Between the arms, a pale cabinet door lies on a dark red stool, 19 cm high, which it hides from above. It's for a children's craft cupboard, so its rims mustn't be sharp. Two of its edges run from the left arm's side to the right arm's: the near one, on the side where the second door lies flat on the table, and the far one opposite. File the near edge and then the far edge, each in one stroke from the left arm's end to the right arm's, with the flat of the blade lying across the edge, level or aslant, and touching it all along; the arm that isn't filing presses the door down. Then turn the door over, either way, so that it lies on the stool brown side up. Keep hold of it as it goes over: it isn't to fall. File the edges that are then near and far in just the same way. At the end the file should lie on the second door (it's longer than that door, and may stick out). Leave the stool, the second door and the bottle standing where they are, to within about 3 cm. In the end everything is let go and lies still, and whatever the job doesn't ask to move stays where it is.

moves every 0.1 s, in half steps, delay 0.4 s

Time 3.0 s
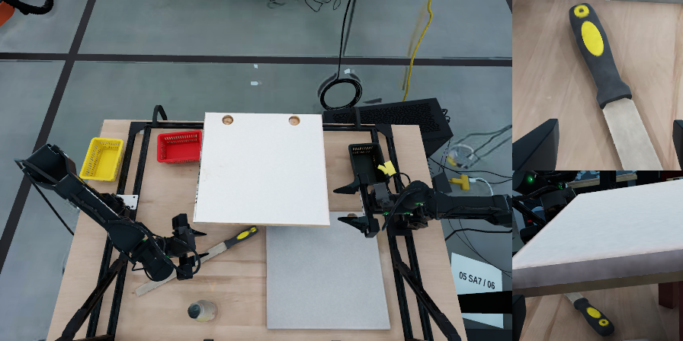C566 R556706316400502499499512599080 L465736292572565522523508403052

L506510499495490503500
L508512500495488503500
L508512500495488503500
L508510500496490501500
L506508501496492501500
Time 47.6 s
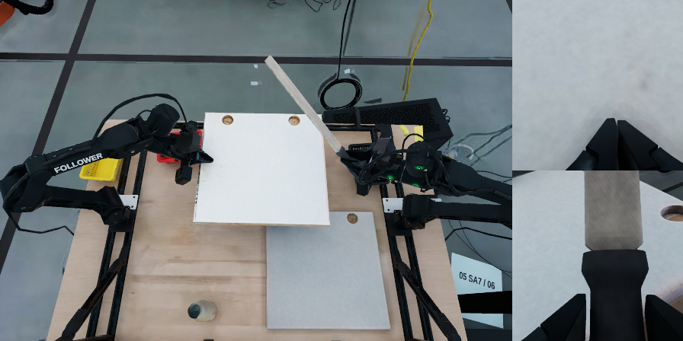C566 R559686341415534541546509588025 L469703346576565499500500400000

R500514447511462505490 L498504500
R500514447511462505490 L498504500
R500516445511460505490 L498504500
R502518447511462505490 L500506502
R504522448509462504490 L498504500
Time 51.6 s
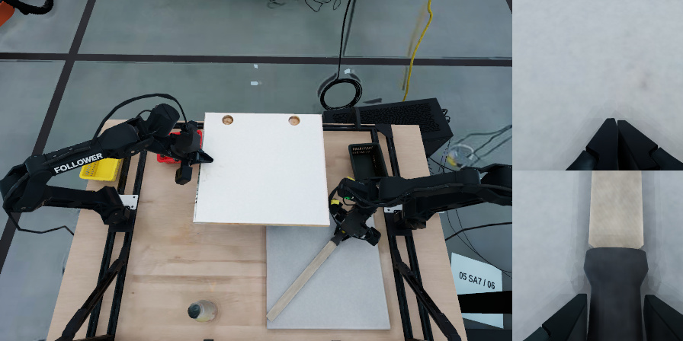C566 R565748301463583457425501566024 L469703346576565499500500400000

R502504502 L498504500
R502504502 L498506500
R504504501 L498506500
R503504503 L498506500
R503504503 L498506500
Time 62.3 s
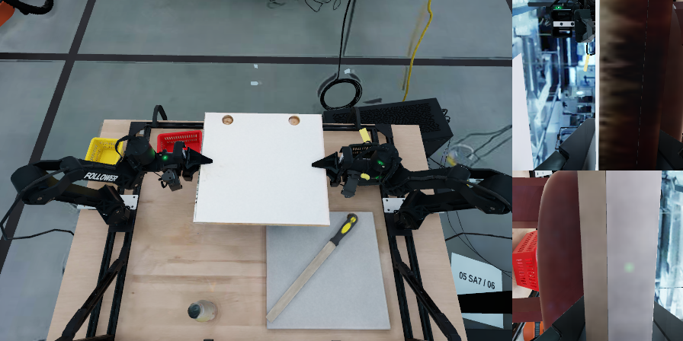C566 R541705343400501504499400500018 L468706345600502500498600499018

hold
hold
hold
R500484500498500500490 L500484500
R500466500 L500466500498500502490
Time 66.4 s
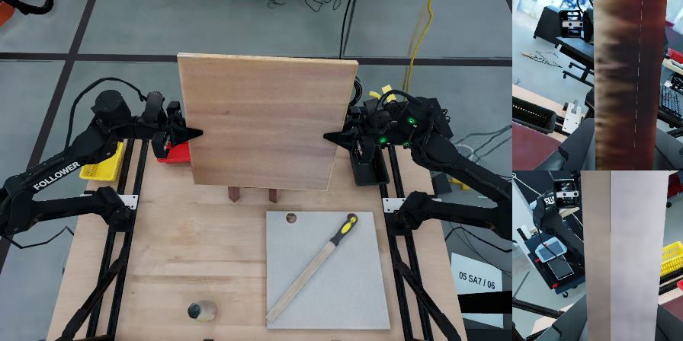C566 R541661345400504502504550587018 L468661347600503497499450413018

R500520500477500501490 L500516500478498497490
R500520500477500501490 L500518500478500499490
R498524500477500501490 L500518500476500499490
R498524500477500503490 L500520502478500497490
R500526500475498503490 L502524502478500499490
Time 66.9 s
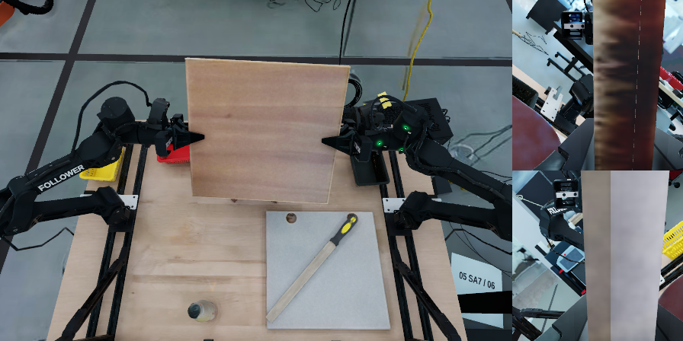C566 R541668345400504501504569572018 L468668347600503497500431428019

R500514500485500503490 L500510502486500499490
R500514500487500501490 L500510500486500497490
R498520498483500502490 L500518500482500498490
R498526500479500501490 L500522500480500498490
R500518500484500500490 L500514500484498498490
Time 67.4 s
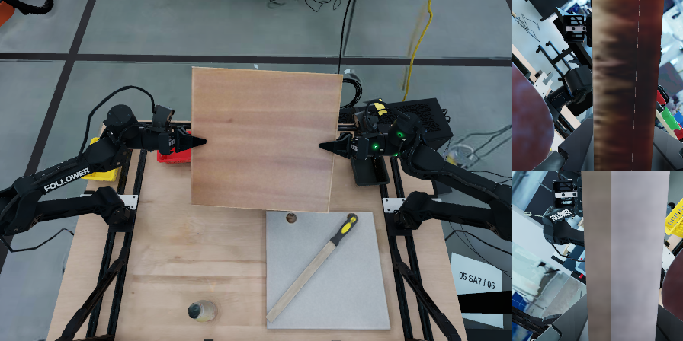C566 R541675345400504501504582556018 L468675347600503497501418443019

R500518500485500501490 L500514500486500497490
R500522502483500502490 L500518502484500498490
R500526502481500502490 L500524500480500498490
R500522500483500502490 L500518500482500498490
R500522500483500502490 L502518500484500498490
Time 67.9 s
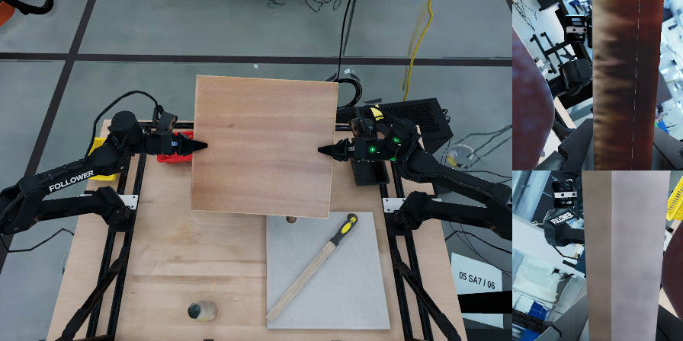C566 R541681345400504501504590544018 L468681347600503498501410456019

R500524500483500502490 L500518502484498498490
R498526502481500502490 L500522502482498498490
R498526500481500502490 L500520502482500498490
R500524500484500500490 L500520502484500497490
R500524502485500501490 L502520502484500497490
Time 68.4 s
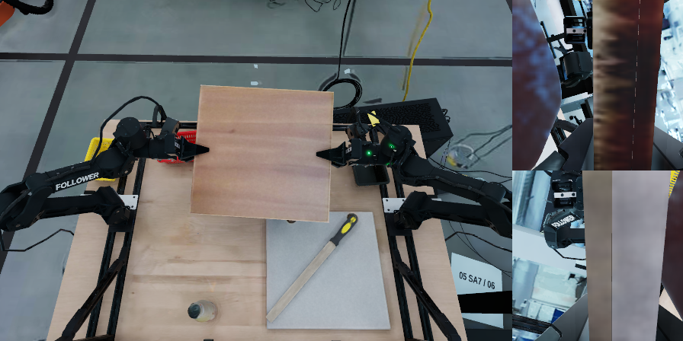C566 R541688344400503500503596528018 L468688347600503497502404472019

R500524502485500501490 L502522500486500499490
R500524500485500501490 L500518502488500499490
R500514500491500502490 L500508500492498498490
R500514500493500503490 L502508500493498496490
R500516502494500501490 L502510502495500497490
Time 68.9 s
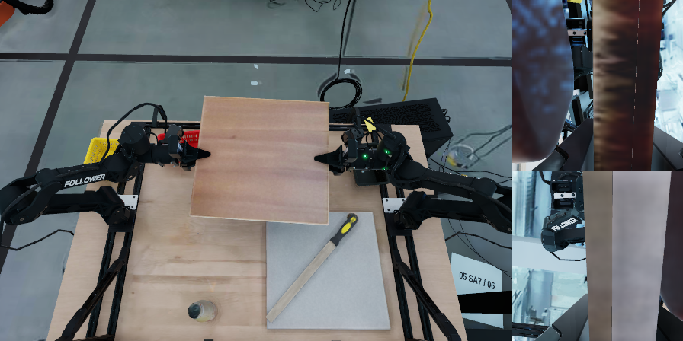C566 R541695344400503500503599513018 L468696347600502498502401488019

R500514502494500501490 L500510502495500497490
R500512500494500501490 L500506502495500497490
R500510500494500501490 L500508502
R500510500496500501490 L500504502496500499490
R500504502
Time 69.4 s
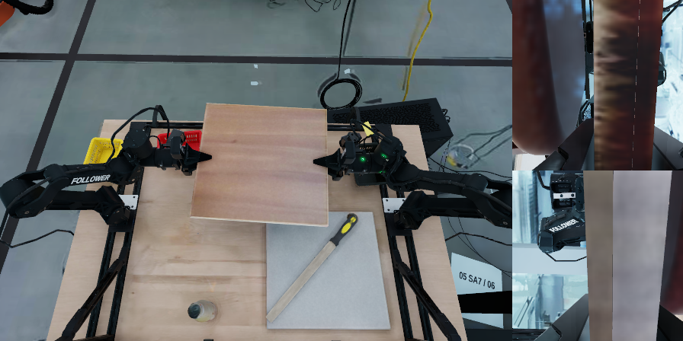C566 R541700344400503500503600505018 L468701347600502498502400496019

R500506500 L500498500
R500506502498500502490 L500502500
R500510500 L500504502498500498490
R500508500 L500502502
R500506500 L502502502
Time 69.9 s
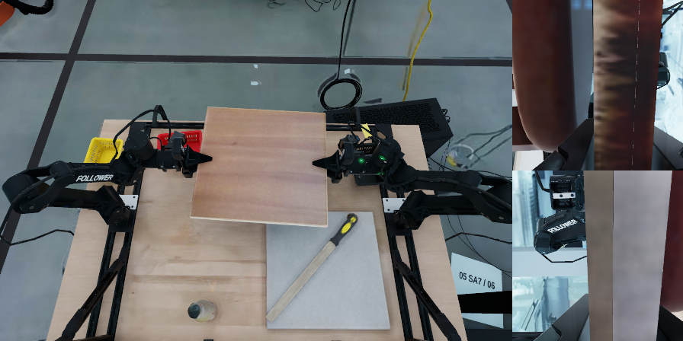C566 R541703344400503500503600501018 L468703347600502498502400500019

R500506502500500502490 L500504502500498498490
R500506502498500502490 L500502500
L500500500
R500502500 L500500500
R500506500 L502502502
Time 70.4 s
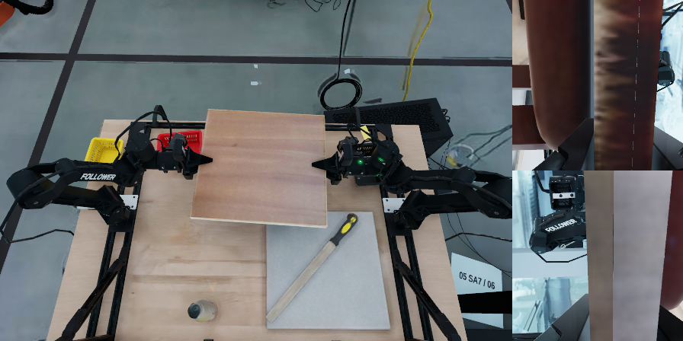C566 R541706344400503500503600499018 L468706347600502498502400501019

R500508500 L502504502
R500508500 L500506502
R500506500 L500504500
hold
hold
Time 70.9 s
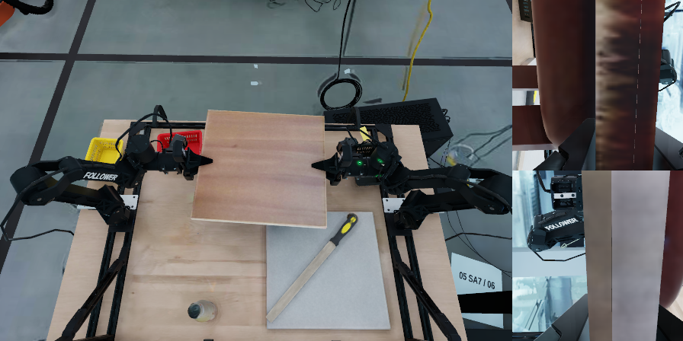C566 R541707344400502500502600500018 L468706347600501498501400500018

hold
hold
R500502500500500498535 L500502500498500500534
R500502500500502498535 L500500502498500500534
R500502500498502500529 L500502500498500500529
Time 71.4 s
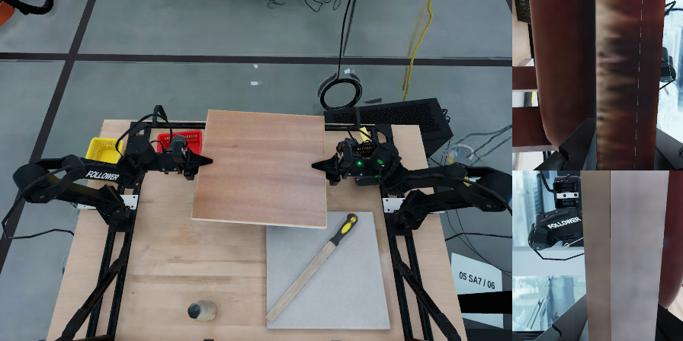C566 R541707344400501500501600500018 L468706347600500498500400500018

R500496500502500502509 L500496500502500498509
hold
hold
hold
R512500501 L491498502
R522500501 L483498502
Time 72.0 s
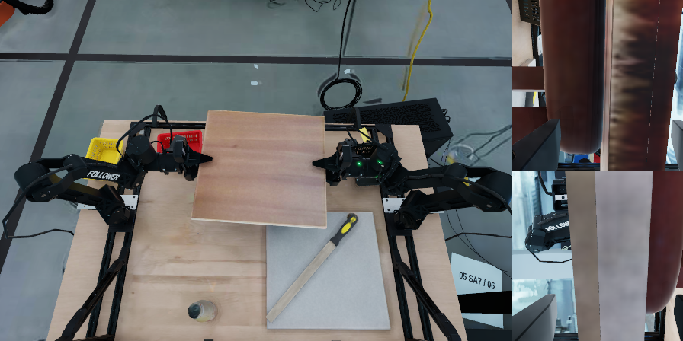C566 R541707344400502501502600499052 L468707347600501499501400502051

R529500500 L475500501
R529500500 L476502499
R523502499500500498500 L480502500
R525502499505498497500 L482502500502502500500
R527504498507496497500 L479502501504500501500
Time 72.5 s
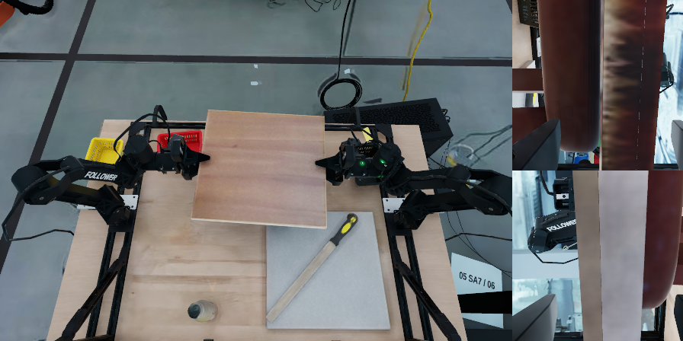C566 R545707344400501501501600499052 L466707348600500499500400501051

R529502498508496500500 L479500501
R528504496511496498500 L479500503508500502500
R530504496513494497500 L476498505512502503500
R521504497511496498500 L481498502512502501500
R519502496511496498500 L481498504516500502500
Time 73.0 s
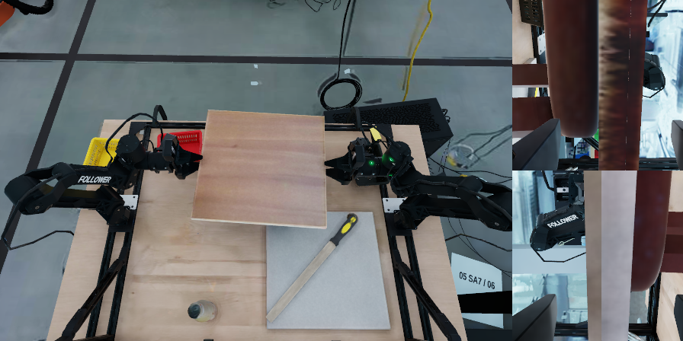C566 R551707344400502499502600503052 L461706348600500499500400500051

R522502495515494499500 L476496507524500501500
R517502496511494498500 L483496504518502500500
R516504493511494498500 L483492504522502501500
R518504494515494499500 L478490505530502503500
R521502490516492500500 L478488507539504500500
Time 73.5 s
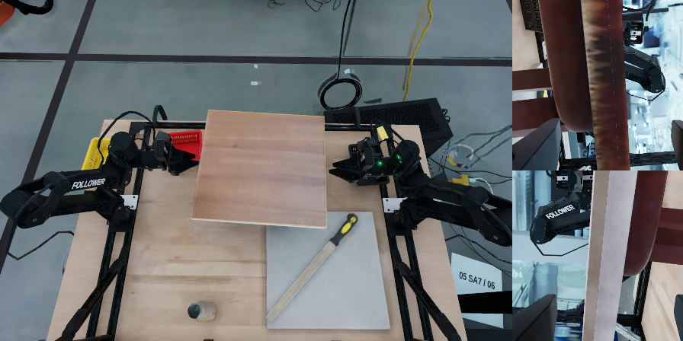C566 R557708344400504495503599513052 L455706350600502499502401487051

R521504488516492500500 L483486504541506501500
R519504488516492500500 L487482505539506500460
R517504489516492502500 L491482502539506500460
R515504489516492502500 L502480502541508501461
R513502489516492502500 L508478502540508503480
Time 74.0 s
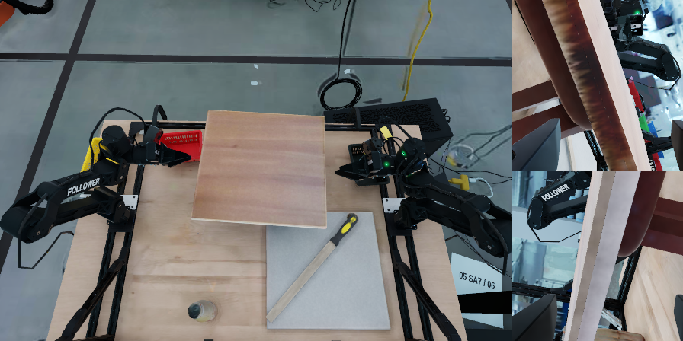C566 R561708342401505490502597524052 L450702351600503496501408461051

R511502488516492502500 L515480499538508504495
R511502488518492504500 L519480496536510504500
R506500493512494503500 L513488499522506503500
R504502493510494502500 L515492499520504504500
R502502490512494503500 L521490499523506507500
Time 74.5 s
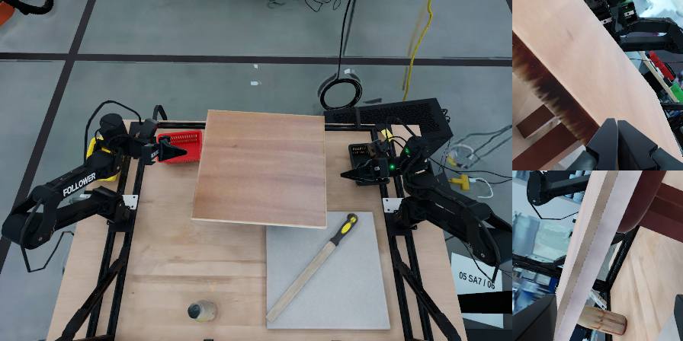C566 R565709339401505484499593538052 L451697351599508490499426433000

R502502492510496502500 L516490500517504506500
R500502492510494502500 L518494500519502506500
R498504489512492503500 L523496497524504512500
R500502492510494502500 L519496498519504508500
R498504491510494500500 L516500500522502511500
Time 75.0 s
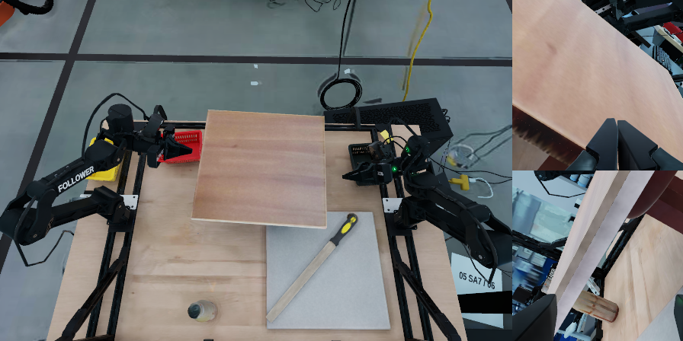C566 R566709337402505479494588547052 L455694350598515487498442418000

R496506491514492501500 L521504499525502518500
R493508486516490502500 L525502497534504522500
R491510486516492502500 L523506499531504525500
R491512486514492501500 L521504499529504525500
R491512486516492502500 L517508498527504526500
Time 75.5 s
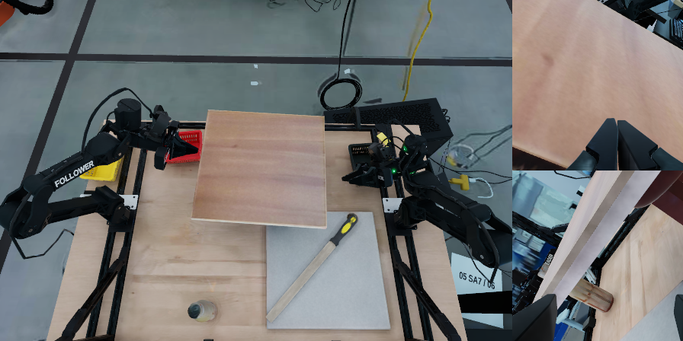C566 R565710334404506474490583554052 L461694350595528488501457410000

R491514484516490500500 L517508498527504526500
R491514484515492499500 L516506500526504528500
R494508490508494500500 L510502500516504518500
R495508493508496500500 L508504500515504516500
R494510490511494498500 L513506499516506518500
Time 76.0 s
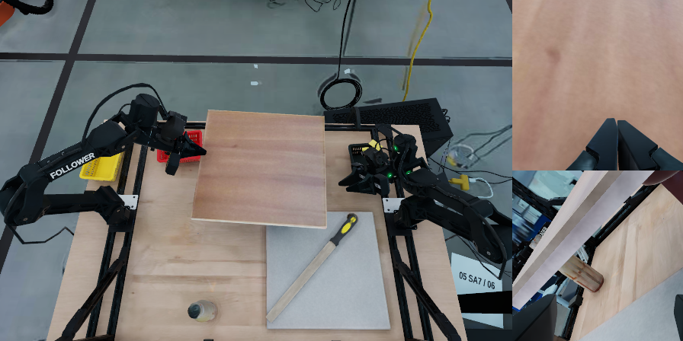C566 R563712331406509467485575565052 L466696349586551493503482402000

R494510488511494498500 L513502499517504516500
R496508491508496500500 L504510501508502510500
R497508493508496500500 L500514500
R497508493508496500500 L500514500
R497508493508494500500 L500512500
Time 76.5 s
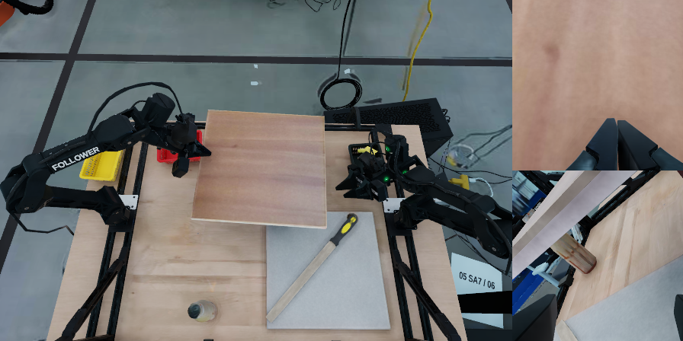C566 R562715327408514463482569570052 L469697348576565498499499400000

R497508493506496499500 L500512500
R499506494506496499500 L500512500
R499506494506496499500 L500510500
R499506494506496499500 L500510500
R497504493506498499500 L500512500
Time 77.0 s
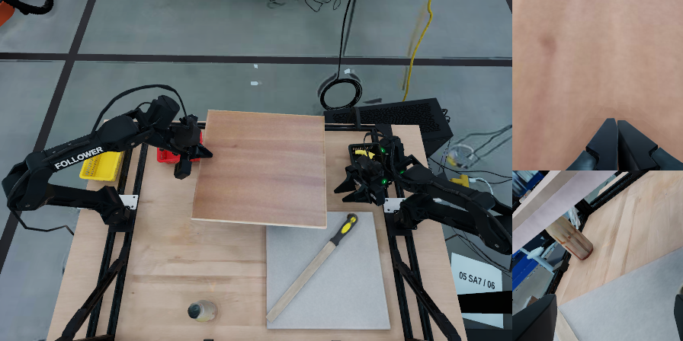C566 R561717326410516460479564574052 L469700348575566499499499400000

R499504496506496499500 L500510500
R499508494506496499500 L500510500
R499506494508496502500 L500510500
R499504494 L498508500
R501504496506496499500 L500508498
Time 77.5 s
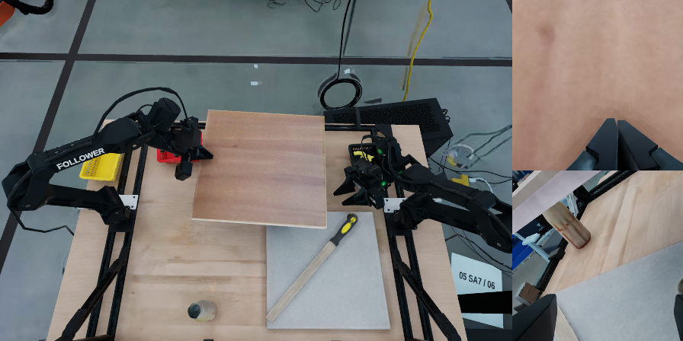C566 R561718324411519458477561576052 L469702349575566499499499400000

R499506494508496500500 L498510500
R499506496506496501500 L498508500
L498508498
L498508498
L498506500
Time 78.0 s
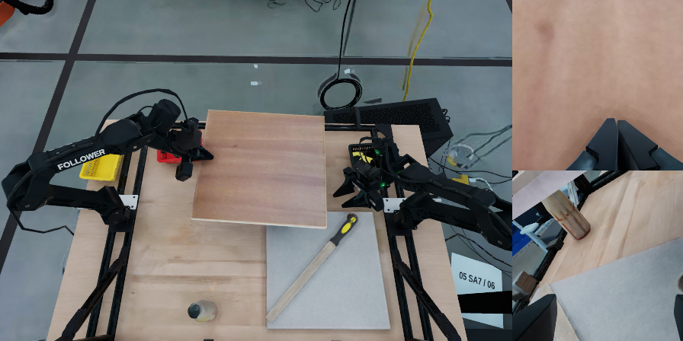C566 R561720322413522456474556579052 L469703349576565499499499400000

L498506500
L498506498
L498506498
L498506500
L498508500
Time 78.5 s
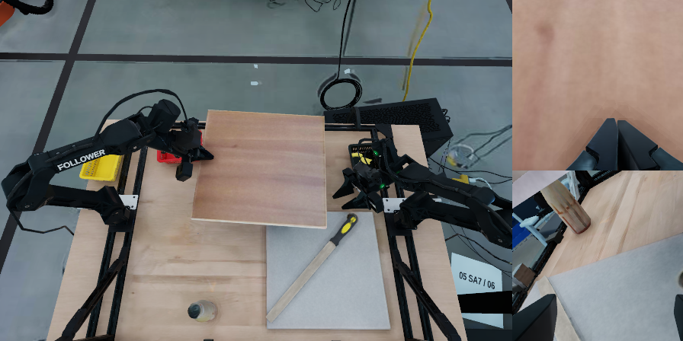C566 R561720322413522455474556579052 L469703349576565499499499400000

L498506500
R502506492508496500500 L498508500
R502512484516492500500 L498506500
R503520478525486499500 L498506500
R505522477529482498500 L498506500
R507524477531480499500 L498506498
R508526475531478499500 L498506500
R507524477531478499500 L498508500
R511524478529478498500 L498506498
R513522478529476498500 L498506500
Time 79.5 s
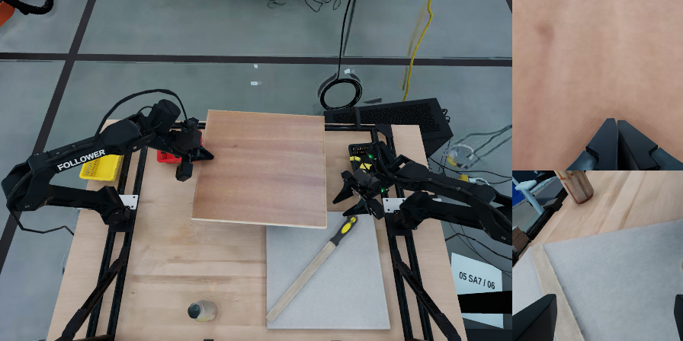C566 R562725317420532450463540584052 L469703349576565499499499400000

R513522480529474498500 L498506500
R513524480529474498500 L498506500
R514524483527474498500 L498508500
R514522483523476497500 L498506498
R513518487521478499500 L498506498
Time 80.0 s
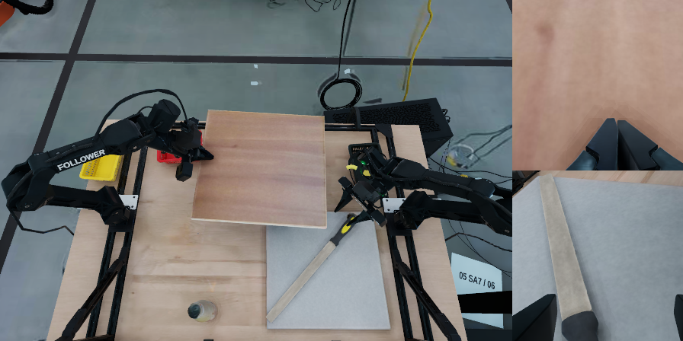C566 R565730311432546444445519582052 L469703349576565499499499400000

R510516490516482500500 L498506500
R506512493510488500500 L498508500
R501512494506494501500 L498506500
R501512494502496498500 L498508500
R501510494502496498500 L498506500
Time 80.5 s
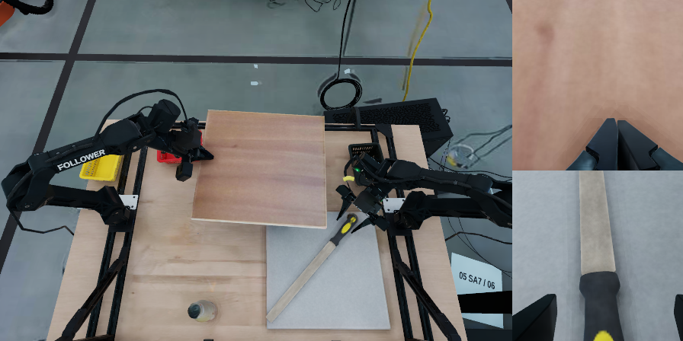C566 R568735307444558441429504571052 L469703349576565499499499400000

R501510496502496498500 L498506498
R501510496504496501500 L498506500
R501508496 L498506500
R500504498 L498506500
L498506500
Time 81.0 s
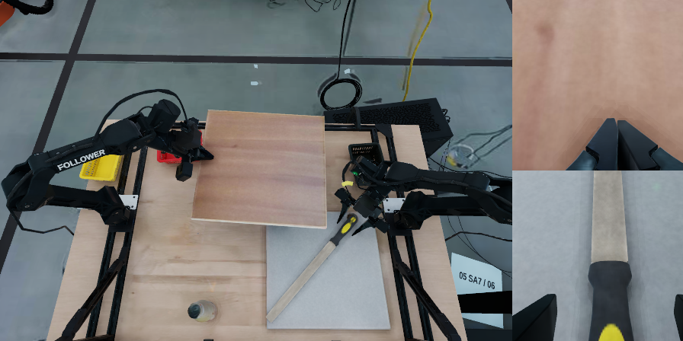C566 R568737305447560440426502568052 L469703349576565499499499400000

L498506500
L498506500
L498506500
L498508500
L498506500
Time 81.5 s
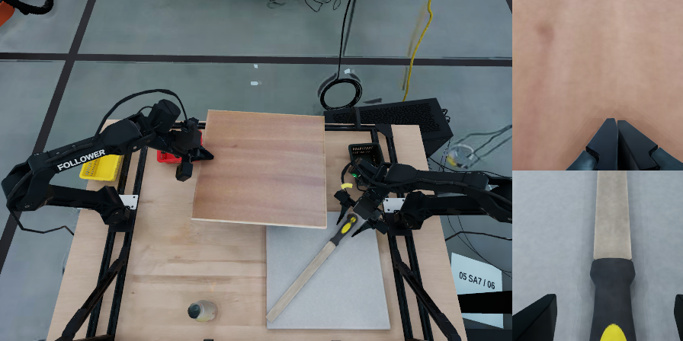C566 R568738305448561440425501567052 L469703349576565499499499400000

L498506500
R492518492 L498506498
R483536484500502500500 L498506498
R482540482 L498506500
R485536484500504500500 L498508500
R488526489 L498506500
R492520490500504500500 L498506498
R495512495 L498506500
R497508497 L498506500
R498504500500500500460 L498508498
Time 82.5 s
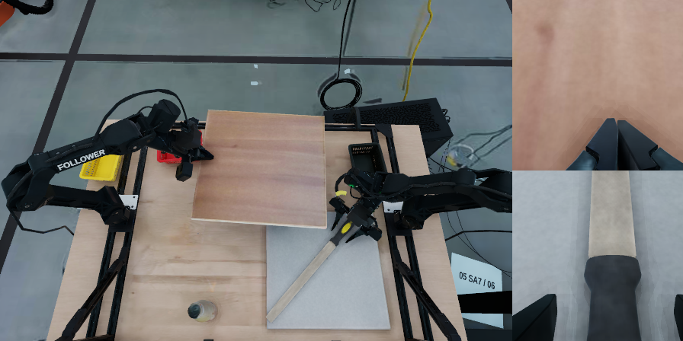C566 R565747301446561442427501568052 L469703349576565499499499400000

R500502500500500500460 L498506500
R500500500500500500461 L498506500
R500500500500500500475 L498506500
R500500500500500500475 L498506500
R500500500500500500475 L498506500
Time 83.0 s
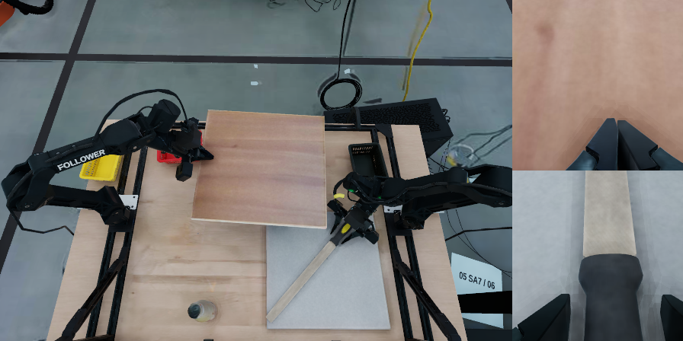C566 R564749301446561443428501569026 L469703349576565499499499400000

R500484500 L498506500
R500470502 L498506498
R494438499497498505490 L498506500
R493418496496498509490 L498506500
R493400492490496516490 L498506498
R496394489487494520490 L498508500
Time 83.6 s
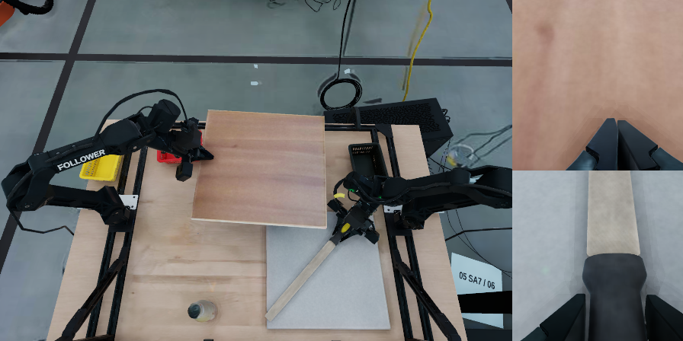C566 R565746301447562443428502570026 L469703349576565499499499400000

R498390489489494522490 L498506500
R500390492491494523490 L498506500
R493394503496496520490 L498506498
R486394509500498518490 L498506500
R468404524505500513490 L498506500
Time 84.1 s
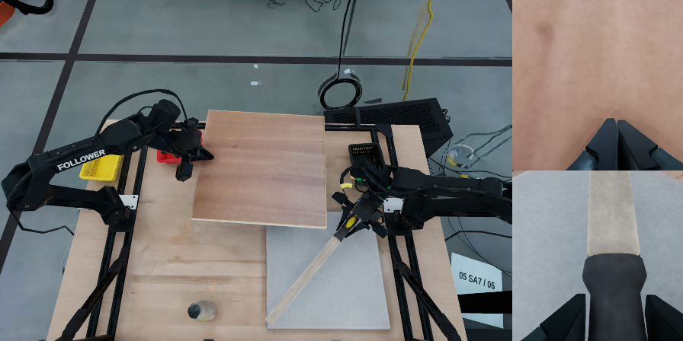C566 R563723299441550437426498567026 L469703349576565499499499400000

R451416536509502506490 L498506500
R444438541506502501490 L498506500
R442456538503500497490 L498506500
R447470533 L498506498
R446476533501498496490 L498506498
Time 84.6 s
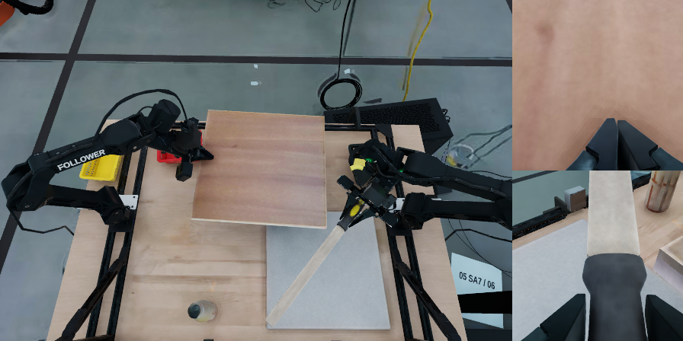C566 R556699304436543437426488567025 L469703349576565499499499400000

R441482536499498496490 L498508500
R441482536499498496490 L498508500
R441486536 L498506500
R439490536498500498490 L498508500
R441492536 L498506500
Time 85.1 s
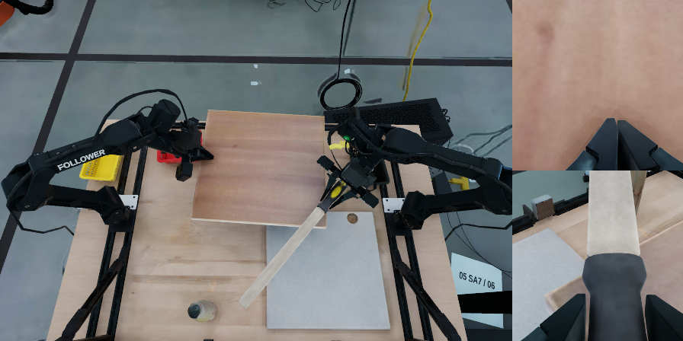C566 R542692313438546437426491566025 L469703349576565499499499400000

R439492536500498498490 L498508498
R438492537 L498506500
R441494534 L498508500
R439492536502502502490 L498508500
R437494535 L498508500
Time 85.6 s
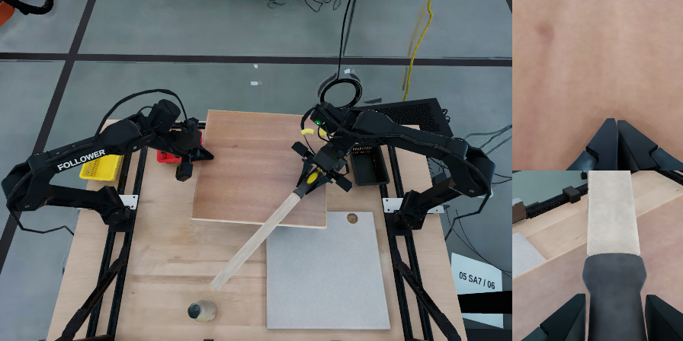C566 R527691322440548436425494566025 L469703349576565499499499400000

R439494534501500504490 L498508500
R439496536 L498506498
R437498535503502505490 L498506500
R439498534503502505490 L498506500
R449502527 L498506500
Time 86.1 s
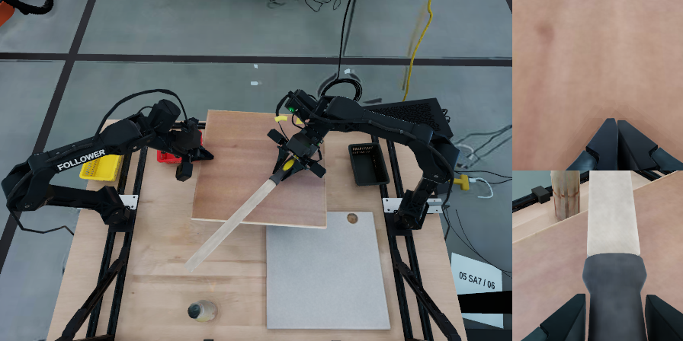C566 R511691331439548437425493566025 L469703349576565499499499400000

R458506521501500504490 L498506500
R467508517501500504490 L498506500
R473504512 L498506500
R477502509501500504490 L498506500
R486500507 L498506498
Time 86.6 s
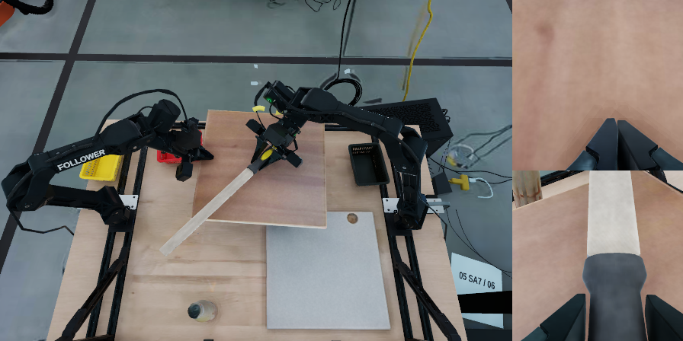C566 R498693339437548438426490567025 L469703349576565499499499400000

R495506503510502494490 L498508498
R500508500518504485490 L498506500
R500504498513502489490 L498506500
R500504500512502490490 L498506500
R500506502515504489490 L498506500
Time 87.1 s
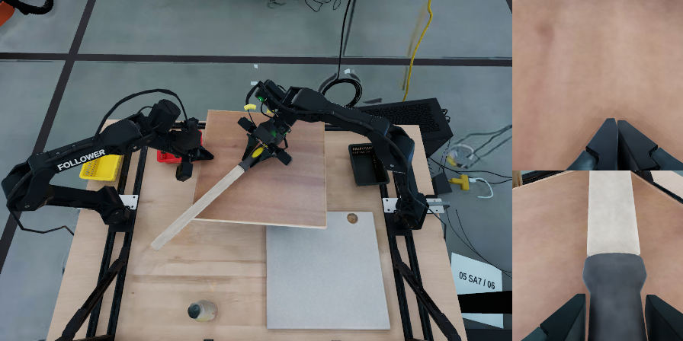C566 R493695342437549440427489567025 L469703349576565499499499400000

R500506502515504489490 L498506500
R500506498513502489490 L498508500
R500506498513502489490 L498506500
R500504500510502490490 L498506500
R500504502508502493490 L498506500
